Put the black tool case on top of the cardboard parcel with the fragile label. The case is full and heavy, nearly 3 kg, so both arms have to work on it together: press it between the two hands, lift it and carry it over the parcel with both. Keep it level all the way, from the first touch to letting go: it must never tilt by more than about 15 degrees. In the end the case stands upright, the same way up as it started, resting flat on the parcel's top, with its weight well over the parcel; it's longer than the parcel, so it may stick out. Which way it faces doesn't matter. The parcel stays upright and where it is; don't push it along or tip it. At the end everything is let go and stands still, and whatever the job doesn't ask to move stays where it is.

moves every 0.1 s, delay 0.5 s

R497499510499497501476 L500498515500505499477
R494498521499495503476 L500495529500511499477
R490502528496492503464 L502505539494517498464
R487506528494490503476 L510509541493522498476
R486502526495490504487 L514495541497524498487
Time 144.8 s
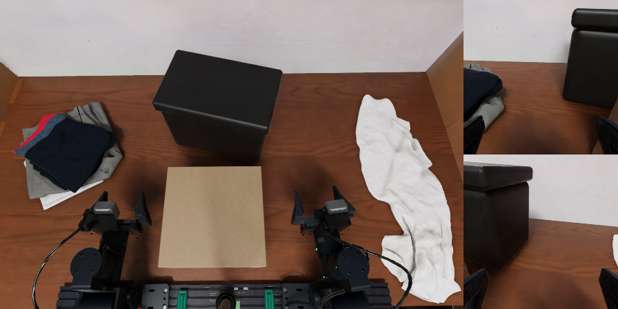C566 R550655291488504599599495512092 L433658291499511599600496502091

R485492527498489505475 L514484543502524499476
R486483529501490505476 L512481544504524500477
R487478531503490505487 L511484544504523500487
R487480531502490505476 L511486543504522500475
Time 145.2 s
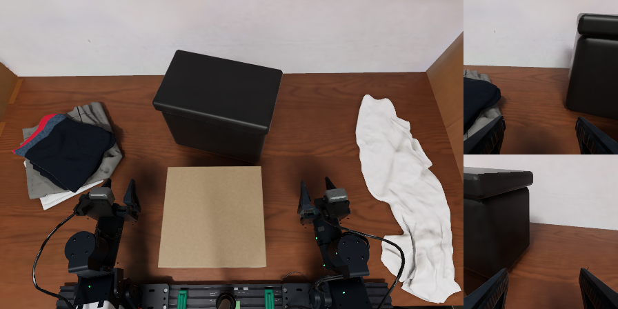C566 R550655298485504599599497515053 L430658300504511599600494497053

R487482532502490505477 L511483544505522500476
R486480532503490505489 L509484543505521500490
R487481533503490505500 L509485543506521500500
R488482532503490505500 L509486543506520500500
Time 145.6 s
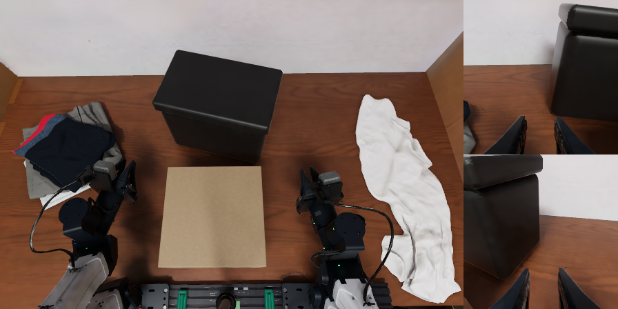C566 R547658306477510597597503523024 L432659314524515596597489478024

R489482532503490505500 L510487544506520500500
R491483523503493504500 L508488529505515500500
R491483523503493504500 L510490528505516499500
R490483527503492504500 L512491532504517499500
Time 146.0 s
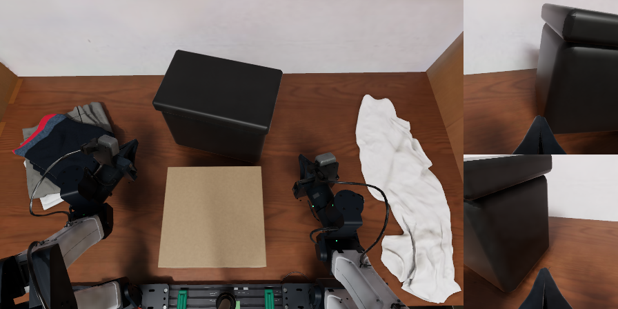C566 R544658316468512594595508531000 L435658329542513590590486460000

R489483534503491505500 L513492542504519498500
R492484525504493504500 L512492528503515499500
R492484524504493504500 L515493527503516498500
R492485524503493504500 L516492528503516498500
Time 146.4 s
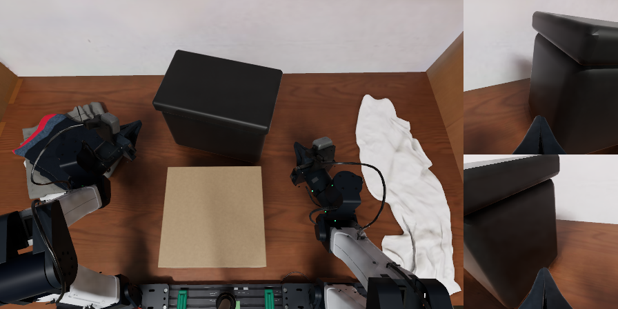C566 R541657324461512591592513537000 L437656341555510583583486446000

R493485527503493504500 L515493532503516498500
R494486524503494503500 L515495527502515498500
R496487517503495502500 L511496516502511499500
R496487515503496502500 L510496513502510499500
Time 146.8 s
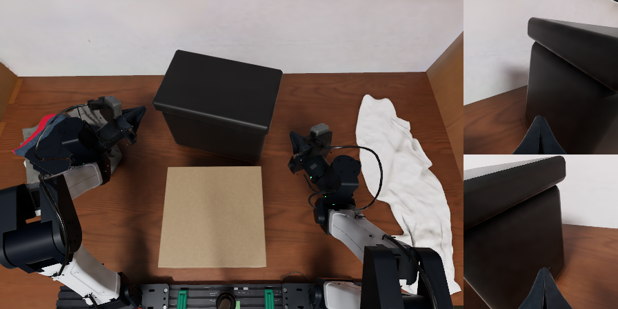C566 R539657331455511589589517543000 L438655352566507575575486435000

R496488515503496502500 L510496513501510499500
R496490516503496502500 L510497515501509499500
R497490514503497501500 L510498512501508499500
R498489513503497501500 L509498510502507499500
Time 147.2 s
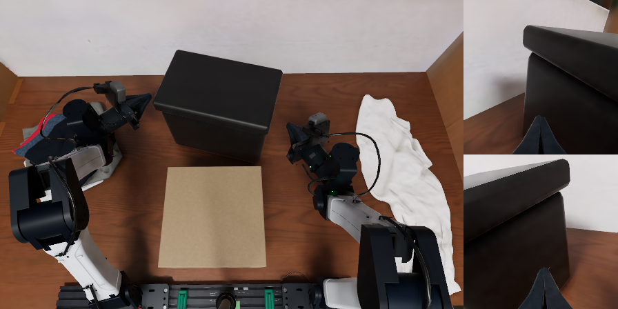C566 R537656338450509586586520548000 L442654361575503567566486426000

R498488513503497501500 L508498510501507499500
R498489513503497501500 L507498510501507500500
R498491513502498501500 L508497510502507500500
R499492511502498501500 L507498508502506500500
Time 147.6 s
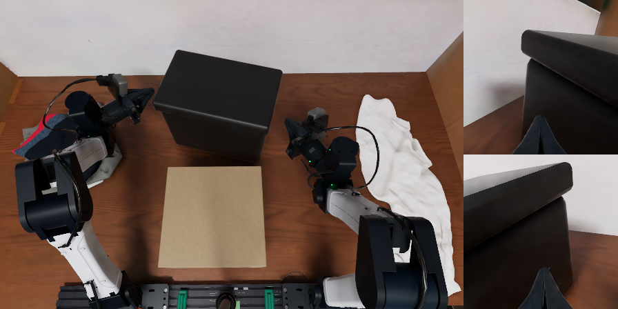C566 R536655341447509584584522550000 L443653365579502562561486422000

R500492509502498501500 L507500505502505500500
R500492508503499501500 L505500503501504500500
R500491508503499501500 L504499503502503500500
R500491508503499500500 L504498503502503501500
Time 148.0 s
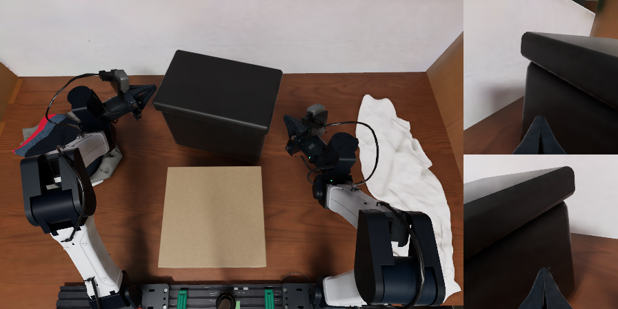C566 R535654343445508583583522552000 L445652368581501559558485420000

R500490508503499500500 L504498503502503501500
R501492506503499500500 L504500502502503501500
R501496503 L503501501
L501502501
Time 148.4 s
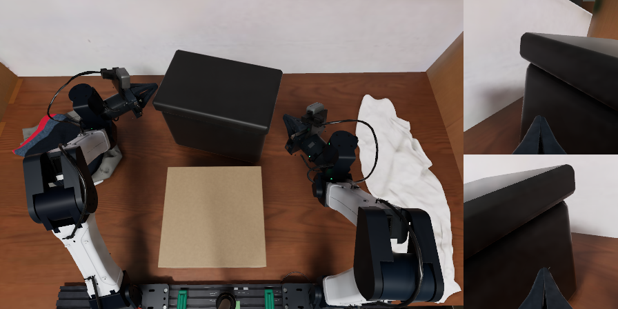C566 R535655343445508583582523552000 L445653369582501557556485419000

hold
hold
hold
hold
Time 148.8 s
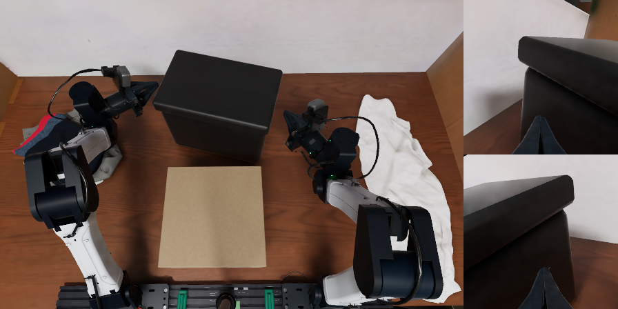C566 R535653345444506583581523553000 L446652370583500555555486417000

hold
hold
R492501503 L508500498
R485501505 L516500497
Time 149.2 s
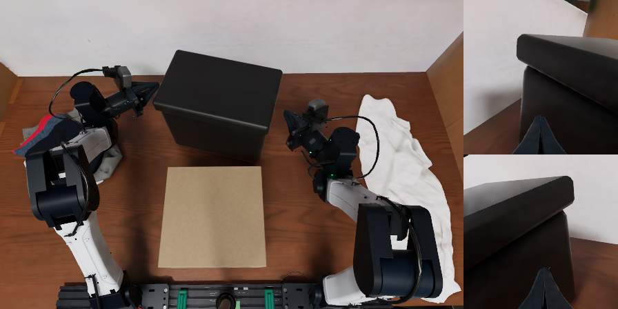C566 R535653345444506582581522554000 L447652370584500554554486417000

R485502506 L517500497
R483500505 L516501496
R487499505 L512500495498497499500
R489498504500503500500 L509498495498497499500
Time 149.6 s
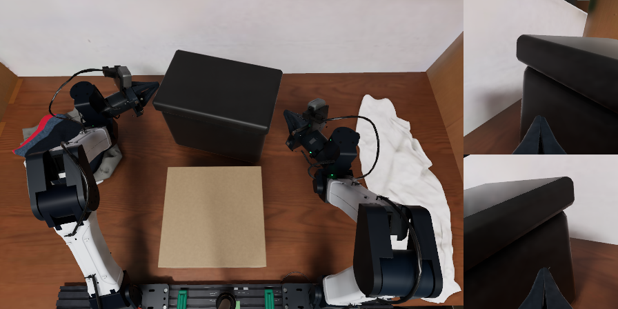C566 R535652345444505582581522554000 L447652370584500554554487417000

R492496503499503500500 L506490495499497499500
R494493503499503500500 L504483496500497500500
R497491502499503500500 L502481495500497500500
R498489501 L501479495501497500500
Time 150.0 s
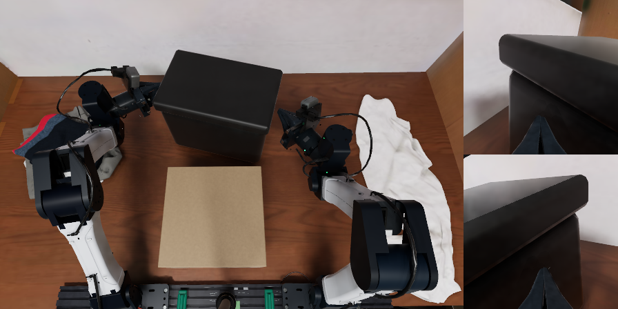C566 R531652347442505581580522556000 L453653369586500552551488415000

R498489500 L501480495502497500500
R498488499 L501484495
R498488499 L501487495
R498489498 L501487495
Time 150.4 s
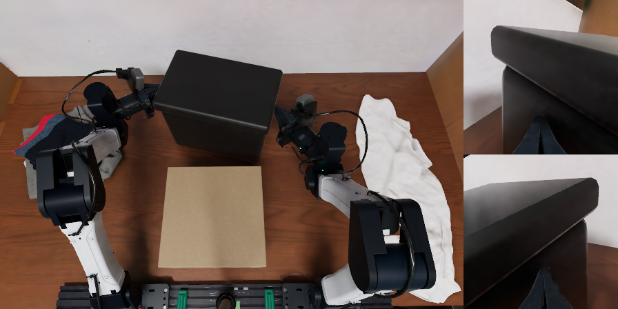C566 R528652348442506582580522555000 L455654369586501552551486415000

R498489498 L501487495
R499489498 L501487495
R500492499 L501489496
R500497500 L501493497
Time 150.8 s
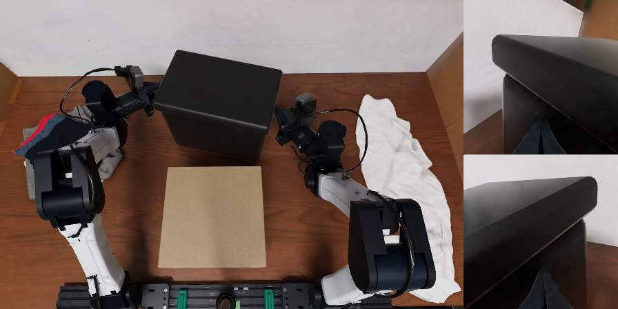C566 R528652348443507582581522554000 L455652369585501552552486416000

L500499499
hold
hold
hold
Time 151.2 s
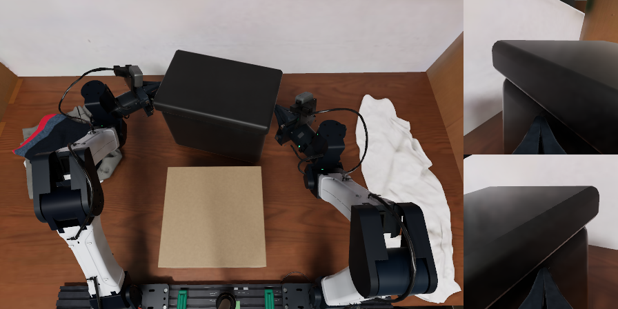C566 R528649348444506583581521554000 L455650368584500554553487416000

R486486494504494501500 L515487491503507501500
R472471488509487501500 L531475483507514501500
R468462485511484502500 L538468478510518502500
R462453482514482502500 L544460473513521503500
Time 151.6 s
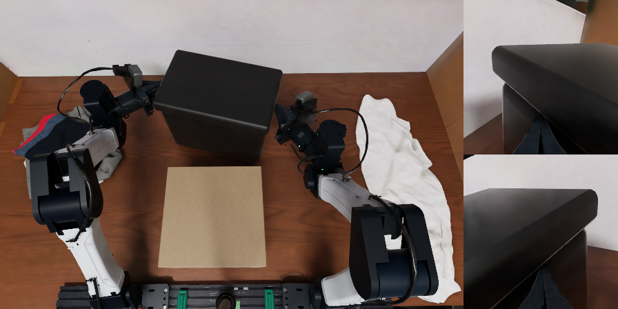C566 R528649348444506583582522553000 L455649368584500555554487417000

R456443478517479502500 L551452468515524504500
R450434473520476502500 L557445463518527505500
R445425469523473503500 L562437458521530505500
R440415464526470503500 L567430452523533506500
R441403462529470503500 L567418451526532507500
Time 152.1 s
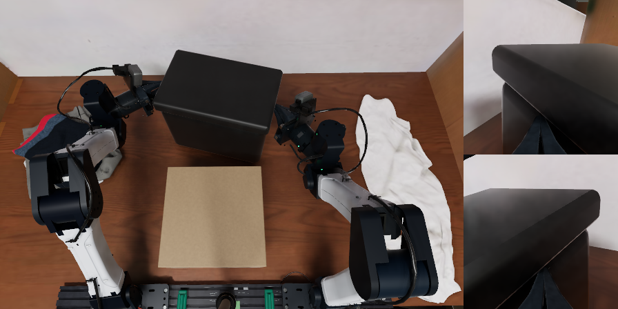C566 R527649348444506583582522554000 L455649368584501555554486417000

R441390460533470503500 L566406449529532507500
R441379457533470503500 L565395447529532507500
R441369455533470503500 L565385444529532507500
R440355451534470504500 L563371441530532508500
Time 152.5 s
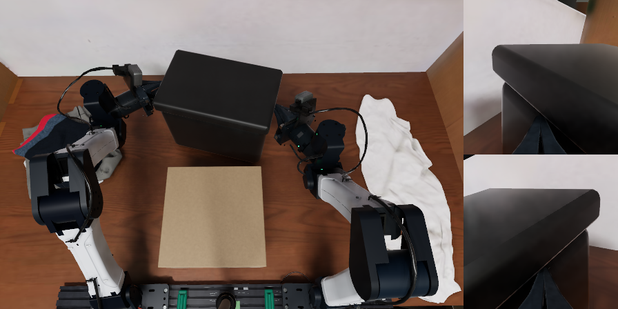C566 R527649348444506583582522553000 L455649368584501555554486417000

R439346447536470504500 L562361439532531508500
R439342443536469504500 L560354436534531508500
R438341440536469504500 L559352433535531508500
R438344437535469505500 L558354430534531508500
R439348434535469505500 L558357427534531509500
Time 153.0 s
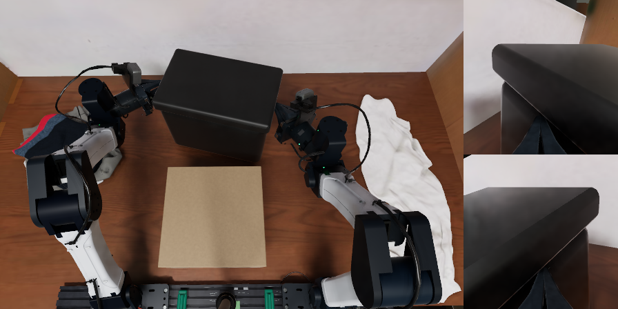C566 R528646348445509583582524552000 L455646368584502555554483418000

R440351432533469505500 L558360423533531509500
R441353430532469504500 L558361420533531509500
R443353426533469505500 L559360416533531509500
R445353423533469505500 L560358411533530510500
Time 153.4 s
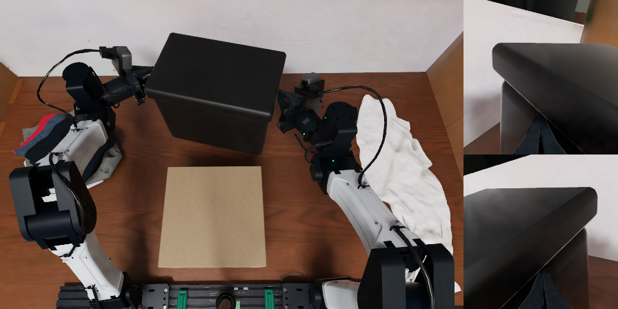C566 R527630347446508584583523551000 L454631367583501555555483418000

R447354417533470505500 L560365405531529509500
R450355411532470505500 L559374400529529509500
R452370408529470505500 L560375393530529509500
R455386408527470505500 L560375389532528510500
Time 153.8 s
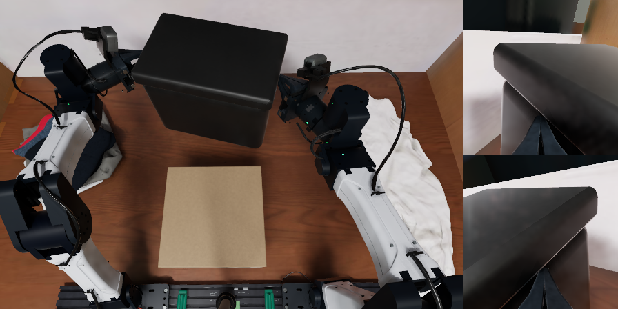C566 R525616345446507584583523551000 L452617366583500556555483418000

R458398405526470505500 L559385384533528510500
R459407404526470505500 L557396380532527510500
R461416402526470505500 L555414376530526509500
R465426401525471505500 L555431376526526509500
